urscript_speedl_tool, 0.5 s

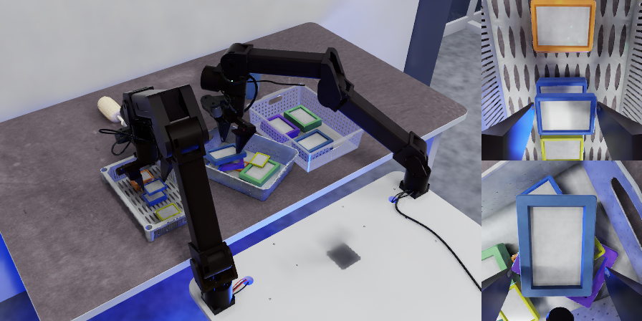R -26 892 1151, -9 96 -25, -49 18 85, 84. L -221 903 1003, 1 100 -1, 82 0 58, 57. Camera 955, 0 64 77, 100 0 0

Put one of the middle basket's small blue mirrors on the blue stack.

speedl(in_tool([0.001, 0.000, 0.032, 0.01, -0.02, 0.01]), a=5) # right
rq_move(85) # right
speedl(in_tool([-0.001, 0.001, 0.016, 0.00, 0.00, 0.00]), a=5) # left
rq_move(59) # left
